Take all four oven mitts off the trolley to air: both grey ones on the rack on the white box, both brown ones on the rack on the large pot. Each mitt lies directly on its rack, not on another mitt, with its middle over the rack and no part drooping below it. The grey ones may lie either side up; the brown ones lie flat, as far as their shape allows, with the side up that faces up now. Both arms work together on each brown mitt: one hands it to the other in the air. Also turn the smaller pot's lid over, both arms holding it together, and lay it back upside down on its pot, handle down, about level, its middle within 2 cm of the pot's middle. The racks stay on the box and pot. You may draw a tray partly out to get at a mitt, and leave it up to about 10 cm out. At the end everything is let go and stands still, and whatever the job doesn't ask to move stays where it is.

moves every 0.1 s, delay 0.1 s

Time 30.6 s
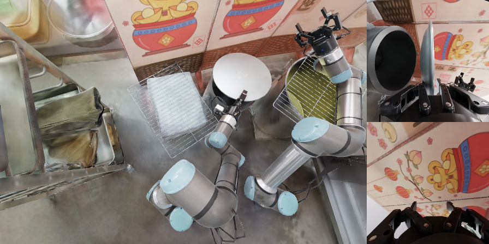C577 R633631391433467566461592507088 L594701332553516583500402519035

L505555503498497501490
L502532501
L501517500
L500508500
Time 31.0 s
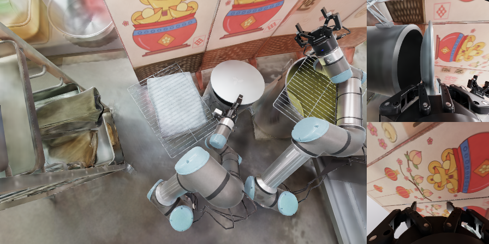C577 R633631391433467566461592507088 L595717333551518584501402521035

L500504500
L500502500
hold
hold
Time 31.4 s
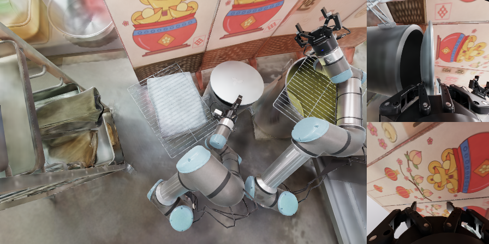C577 R633631391433467566461592507088 L595719333550518584501402521035

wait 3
L500501500
L501502500
L501505501
L502508501
L502509502
L503510502
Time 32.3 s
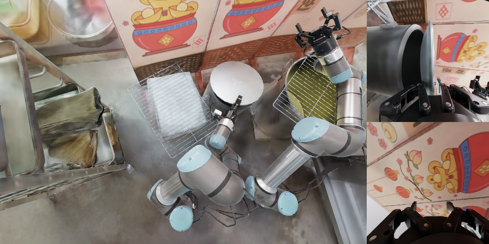C577 R633631391433467566461592507088 L595720333550519584501402521035

L502509502
L502508502
L502505502499500499490
L501503502
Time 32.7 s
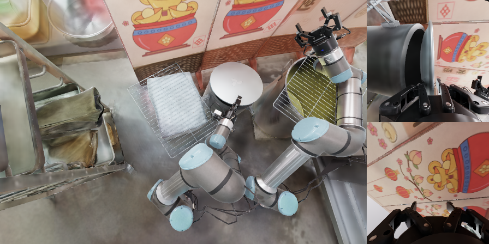C577 R633631391433467566461592507088 L596722333551518584501402521035

L501502503495500499514
L501502503493500500500
L500501504491500500506
L500499505490500500507
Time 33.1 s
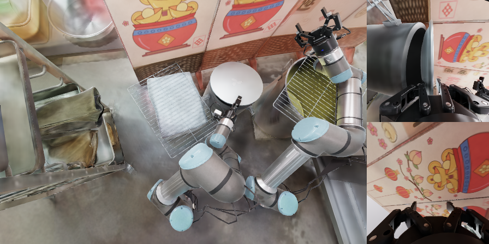C577 R633631391433467566461592507088 L596723334551522583500403525037

L500500505489500500508
L500500505489500500500
L500501506488500500508
L500501506488500500508
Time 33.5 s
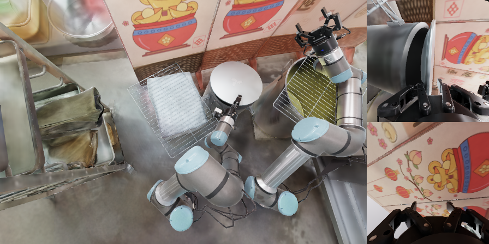C577 R633631391433467566461592507088 L596723335551528581501405532043

L500501503489500500509
L500500501490500500508
L500500495493500500506
L500499491495500500506
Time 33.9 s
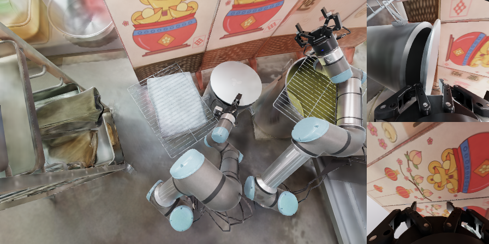C577 R633631391433467566461592507088 L597724335551536578501409542053

L499498487
L499499484
L499499483
L500498482
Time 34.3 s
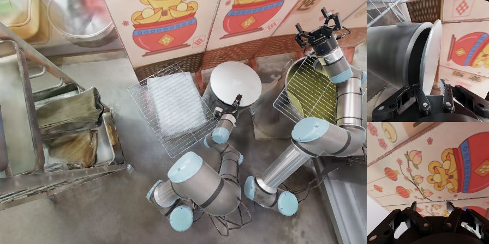C577 R633631391433467566461592507088 L596724333551538577501410544056

L500498482
L500498482
L500498482
L499498482
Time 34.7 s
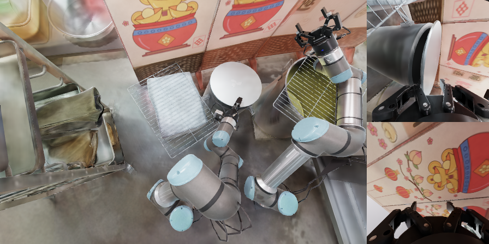C577 R633631391433467566461592507088 L596724328551538577501410544056

L499497482
L499497482
L499495482
L500494483
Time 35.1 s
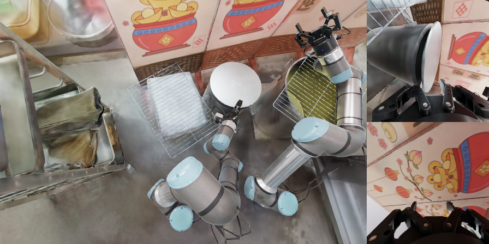C577 R633631391433467566461592507088 L596723324551538577501410544056

L500494486
L500493487
L500493486
L499492485
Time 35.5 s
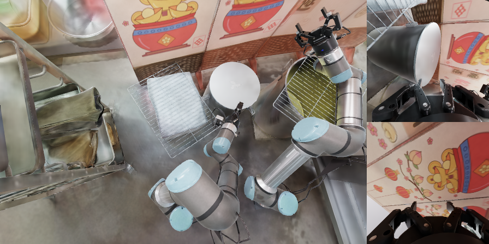C577 R633631391433467566461592507088 L596721320551538577501410544056

L499491484
L499490484
L499490484
L500491486
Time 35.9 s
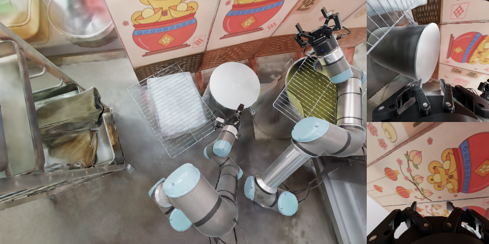C577 R633631391433467566461592507088 L596719317551538577501410544056

L500493488
L500495492
L500498495
L499499497
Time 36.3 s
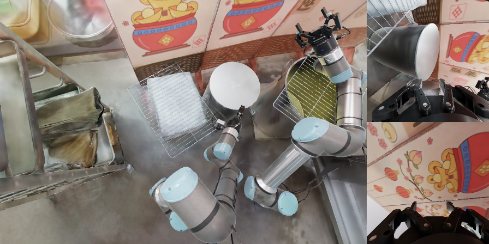C577 R633631391433467566461592507088 L596717314551538577501410544056

hold
hold
hold
hold
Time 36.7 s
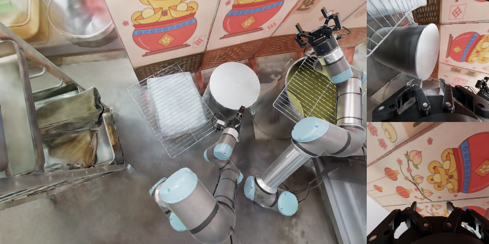C577 R633631391433467566461592507088 L596717314551538577501410544056

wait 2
L498501502500499500500
L492504506498496500500
L482508513495493500500
L469513521491488500500
L454518528487483499500
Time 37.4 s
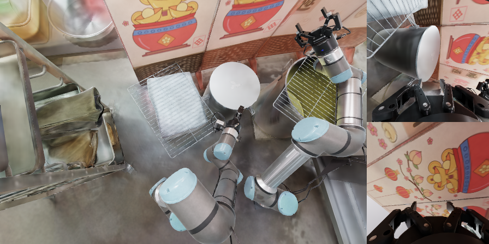C577 R633631391433467566461592507088 L594718315549540578500411546056

L438522534484477498500
L422527538481472498500
L406530539479466497500
L391532538477461497500
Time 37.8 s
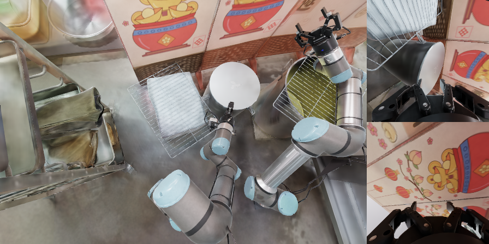C577 R633631391433467566461592507088 L581724322536550579490418556056

L377533533477457497500
L402525523482466498500
L392524517482463498500
L383524509482460498500
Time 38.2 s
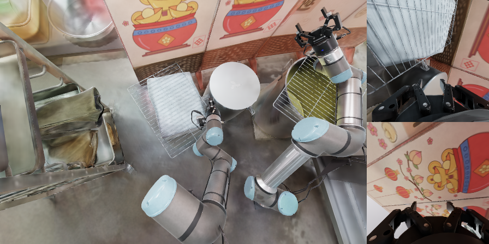C577 R633631391433467566461592507088 L555731331511564576470429564056

L365524501481453497500
L390518498485462498500
L381516488486458499500
L375514477486456499500
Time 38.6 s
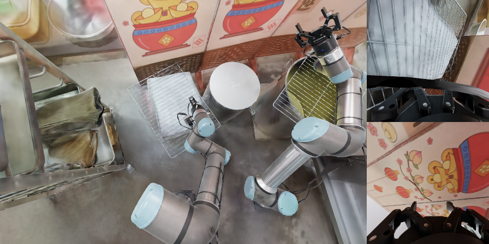C577 R633631391433467566461592507088 L527737332488574566447439559056

L400510479489464500500
L389508469489460501500
L383505459489457502500
L372503446488452503500
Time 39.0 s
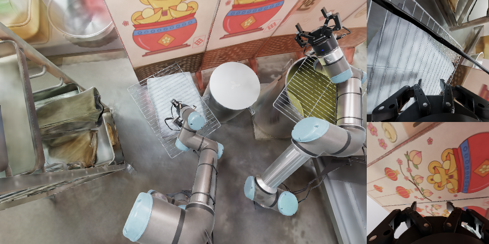C577 R633631391433467566461592507088 L497740326467581548428445543056

L398501454491462502500
L397497445491460503500
L400494438492460505500
L397491429492458506500
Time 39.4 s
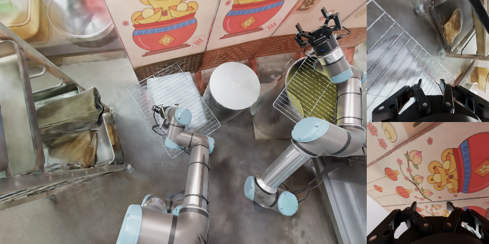C577 R633631391433467566461592507088 L473741315453583529419446523056

L399487422492458507500
L406485420492460508500
L417483422493463508500
L429483428494468508500
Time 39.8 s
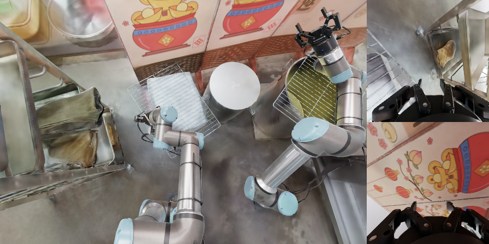C577 R633631391433467566461592507088 L446738295442581502419442496056

L442484437495473507500
L455486449496478506500
L468489463497484504500
L480493476498490503500
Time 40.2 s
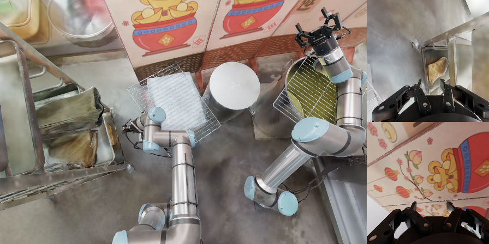C577 R633631391433467566461592507088 L434735282439578487424437482056

L489496487499494501500
L494497494
L497498498
L498499499
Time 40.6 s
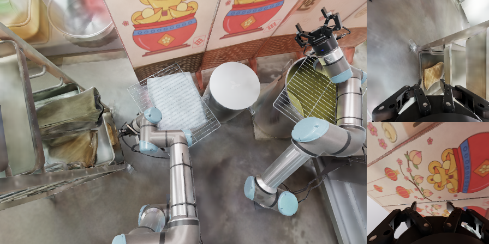C577 R633631391433467566461592507088 L430734278438577482427436478056

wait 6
L497502504
L487509514499498502500
L473521527498495504500
L456536540497492507500
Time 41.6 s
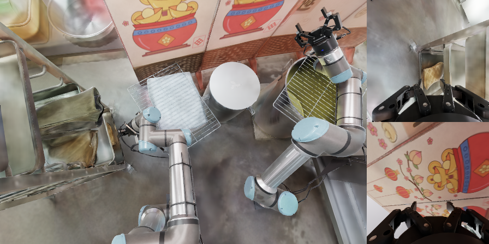C577 R633631391433467566461592507088 L429734279438577481427436477056

L441551548497490508500
L431565550496489509500
L427573546496489509500
L432573538496490508500
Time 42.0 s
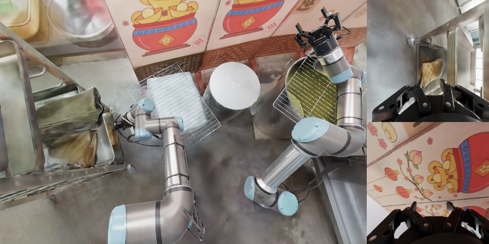C577 R633631391433467566461592507088 L417744289436572475433431474056

L445562527497492507500
L463544516498494505500
L478528508498497503500
L488516504
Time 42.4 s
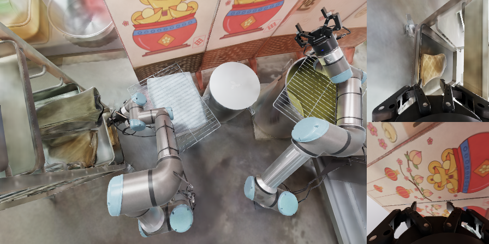C577 R633631391433467566461592507088 L402760297433567468439426471056

L494509501
L497505500
L499503500
hold
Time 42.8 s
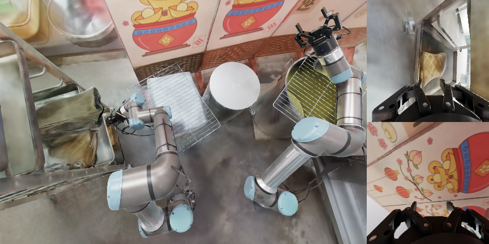C577 R633631391433467566461592507088 L401762298433567467440426471056

hold
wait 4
R499501498497500501500 L499501499
R498501496494500502500 L498502499501500499500
R496502492489501504500 L495505497501500498495
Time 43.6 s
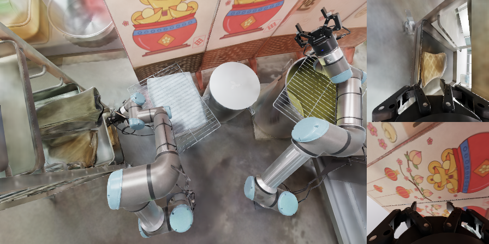C577 R633632391433467567461592506088 L401762298433567467440425471056

R494502489485501505500 L493508495502500497495
R492503486481501506500 L490510494502500497491
R491504485479501506500 L489513493502500496491
R490504484478501507500 L488514493502500496492
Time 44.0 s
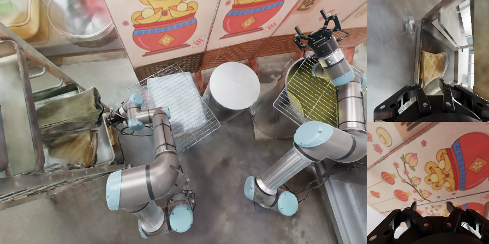C577 R632632389435472571458591496088 L399763297434568468439427470051

R489505483477501507500 L487515492502500496493
R489505483477500507500 L488515493502500496495
R489505483477500506500 L489514493502500495495
R489505483477500506500 L490514494503500495500
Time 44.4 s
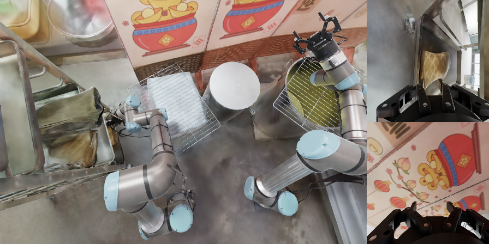C577 R630633385437482575452586480088 L396766296437571469436429469044

R488505482477500506500 L491514495503500494500
R488505482477499506500 L492514495503500494500
R488505482477499506500 L492513496503500494500
R489506482477499506500 L492513496503500494500
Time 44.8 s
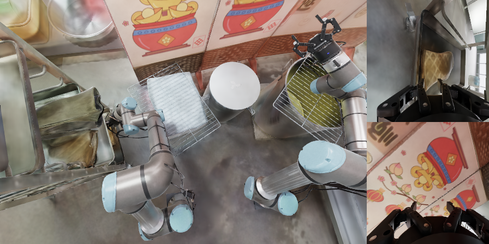C577 R627634381437494578448578464088 L394770294440574471433433468042

R489506482477499506500 L492513496503500494500
R489506482476499507500 L493513496503500494500
R488505482476499507500 L493513496503500494500
R488505482476499507500 L495511494502500495500
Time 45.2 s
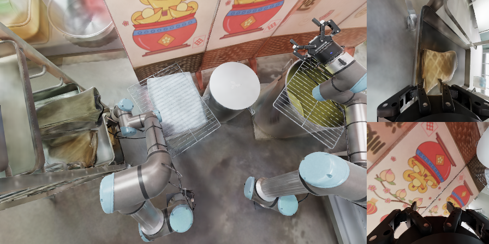C577 R624636377437507577444565448088 L392773293444578473429438466042

R488505482477498506500 L496510492502500496500
R489505482477498506500 L499508489501500497500
R489506482477498506500 L501507487
R488505481477498506500 L502506485
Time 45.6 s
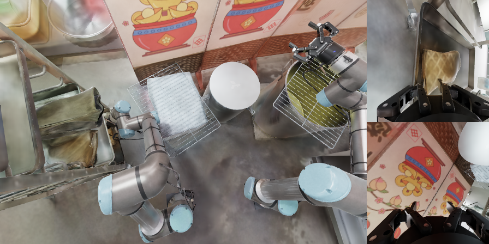C577 R622637373435517574442552438088 L391775292446580474427440465042

R488505481477498506500 L502504485
R488505481477497507500 L503503484
R489504481477497507500 L503502484
R489504481477497507500 L503502484
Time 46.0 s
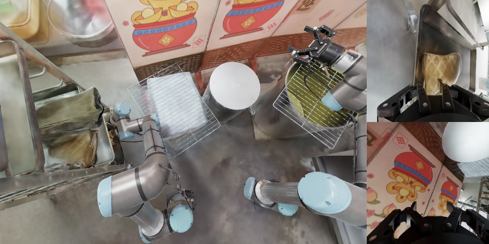C577 R620639369433527569441536428088 L392776288447581474427441465042

R488504481477497507500 L503502484
R488504481477497507500 L503502484
R488503481477497507500 L503502485
R488503481477497507500 L504501488
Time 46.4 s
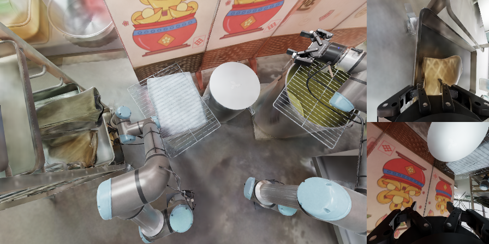C577 R617640364429536560441515421088 L393777284447581474427441465042

R488503481477497507500 L504501490
R488503481477497507500 L506500494
R489503481478496507500 L508500497
R489503481478496507500 L510499500
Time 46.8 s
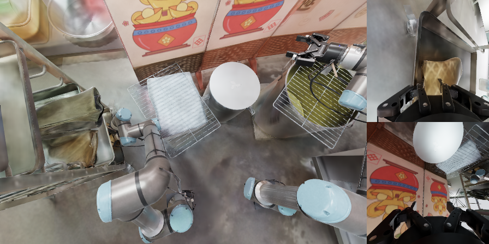C577 R615641360425542552442498418088 L393777282447581474427441465042

R489504481478496507500 L512499502
R489504481477496508500 L514499504
R488504481477496508500 L514499505
R489504481477496508500 L515499505
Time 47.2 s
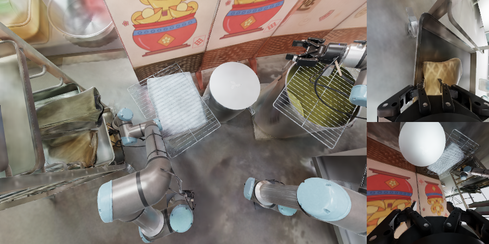C577 R612642355421546540446477419088 L396777283447581474427441465042

R489504482477496508500 L515499505
R489504482478496508500 L515498505
R489504482478496508500 L515498505
R489504481478497508500 L515498505
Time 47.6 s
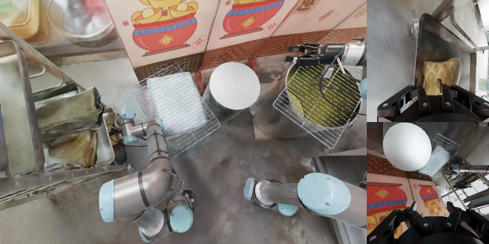C577 R610643352417547530450461423088 L399777284447581474427441465042

R489504481478497509500 L515498505
R489504481478497509500 L515498506
R489504482478496509500 L515498506
R488503482478496509500 L515498506
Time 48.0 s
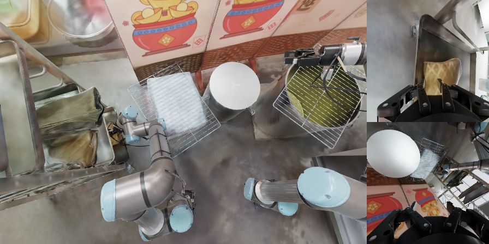C577 R607644347413545520455444430088 L402776285447581474427441465042

R488503482478496509500 L515498505
R489503482478497509500 L515498505
R489503482478497509500 L514498505
R492502486483498507500 L511498504
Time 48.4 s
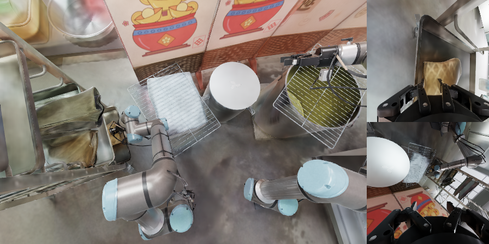C577 R605644343409541509462429440088 L405776286447581474427441465042

R492502487483498507500 L511498504
R492502487484498507500 L511499504
R493502489486498506500 L510499504
R493502489486498506500 L510499504
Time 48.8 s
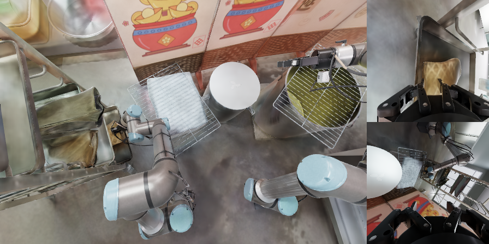C577 R603645340407536502468419451088 L408775287447581474427441465042

R493502489487498506500 L510499503
R493502489487498506500 L510499503
R494501491490498505500 L508499503
R495501492491499505500 L509499502
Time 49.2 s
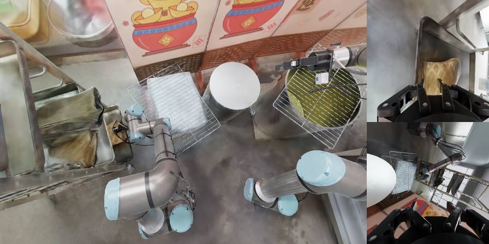C577 R601645337405531497473413460088 L410775288447581474427441465042

R496501494492499504500 L509500503
R496501494493499503500 L509500503
R497501496494499503500 L508500503
R497501497496499502500 L508500502
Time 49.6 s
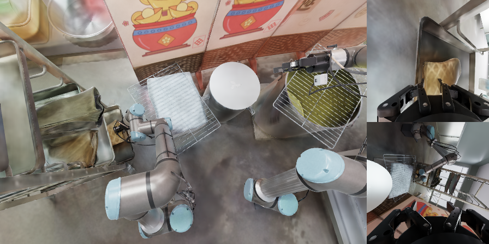C577 R600646336404527494477409466088 L411775289447581474427441465042

R498500498 L507500502
L507499502
L507499502
L507499502
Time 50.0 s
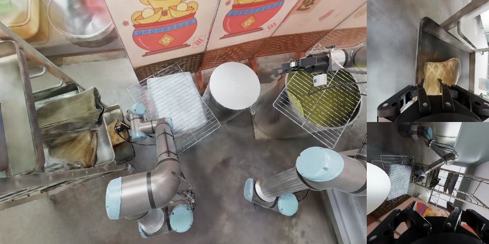C577 R600646335404526493478408468088 L412774289447581474427441465042

L506500502
L506500502
L505500502
L505500501
